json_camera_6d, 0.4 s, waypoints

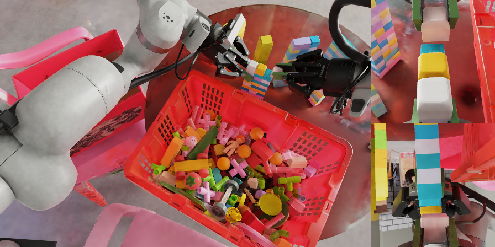R 238 -131 738, -79 -17 58, -42 85 -33, 23. L 177 -139 807, 80 52 28, -43 84 -33, 24. Camera 878, -4 -37 -93
{"right": {"position": [0.238, -0.131, 0.738], "rotation": [0.440, 0.508, 0.741, -0.419, 0.846, -0.330], "gripper": 0.023}, "left": {"position": [0.177, -0.139, 0.807], "rotation": [0.408, -0.144, -0.902, -0.433, 0.839, -0.330], "gripper": 0.024}}

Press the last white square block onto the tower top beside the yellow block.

{"right": {"position": [0.234, -0.137, 0.736], "rotation": [0.432, 0.500, 0.751, -0.426, 0.847, -0.318], "gripper": 0.000}, "left": {"position": [0.178, -0.138, 0.810], "rotation": [0.413, -0.137, -0.900, -0.430, 0.842, -0.325], "gripper": 0.000}}
